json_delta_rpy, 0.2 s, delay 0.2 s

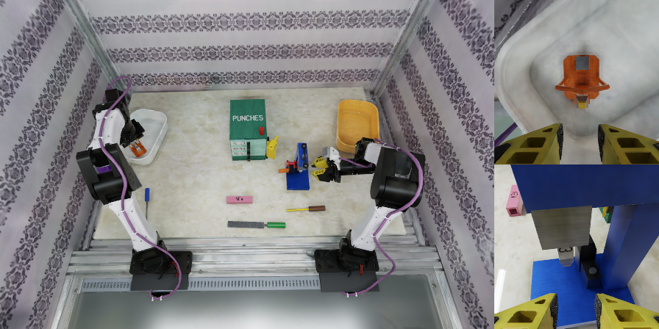R 305 -227 83, 16 90 -41, 98 -18 1, 26. L 426 449 112, 23 20 -95, 65 -76 -1, 25. Camera -162 3 957, 49 1 -87, -1 -100 -2

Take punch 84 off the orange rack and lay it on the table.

{"right": {"grip": 0.29}, "left": {"grip": 0.28}}
